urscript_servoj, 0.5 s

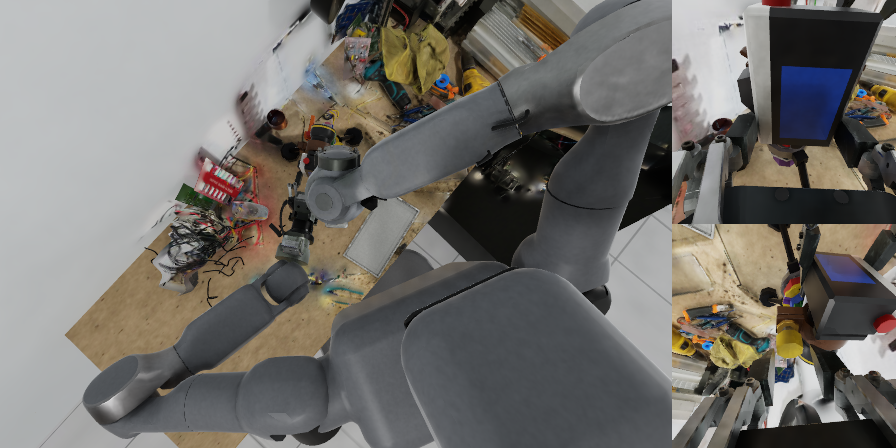R joints -107 -82 90 115 17 -31 -68, 413 -13 325, 48 -21 -85, 39 92 -1, 37. L joints 14 -24 67 -133 -49 -10 -39, 411 45 243, 80 -55 -23, -56 -83 1, 62. Camera 172 95 1094, 11 -5 -99, -39 -92 0
servoj([-1.8598, -1.4346, 1.5743, 2.0117, 0.2939, -0.5409, -1.1833]) # right
rq_move(149) # right
servoj([0.2454, -0.4175, 1.1769, -2.3206, -0.8504, -0.1822, -0.6876]) # left
rq_move(76) # left

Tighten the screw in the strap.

servoj([-1.8513, -1.2188, 1.5545, 2.0648, 0.1657, -0.0722, -1.0838]) # right
rq_move(192) # left
